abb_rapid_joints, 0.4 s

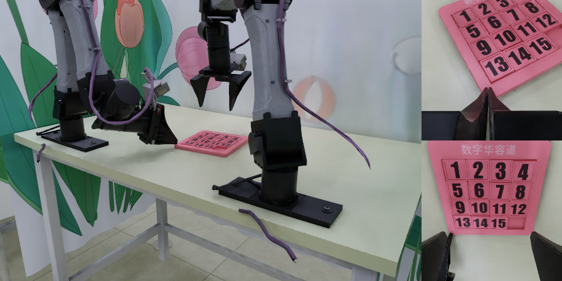R joints 52 108 93 -66 8 44, 225 -19 111, 20 4 -98, 13 -99 -1, 87. L joints -97 94 20 27 -70 -44, 119 45 27, 91 -35 -24, -36 -93 -2, 0. Camera -529 -539 295, 78 55 -30, 58 -81 0
T_ROB_R: MoveAbsJ [51.9,108.5,93.2,-66.1,7.9,44.1], vmax, fine, tool0;
T_ROB_R: g_MoveTo 86.7;
T_ROB_L: MoveAbsJ [-97.3,93.5,19.6,26.6,-70.4,-44.4], vmax, fine, tool0;
T_ROB_L: g_MoveTo 0.0;

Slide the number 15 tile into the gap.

T_ROB_R: MoveAbsJ [51.4,109.8,96.7,-66.7,10.2,43.3], vmax, fine, tool0;
T_ROB_R: g_MoveTo 87.0;
T_ROB_L: MoveAbsJ [-97.3,93.5,19.5,26.6,-70.6,-44.4], vmax, fine, tool0;
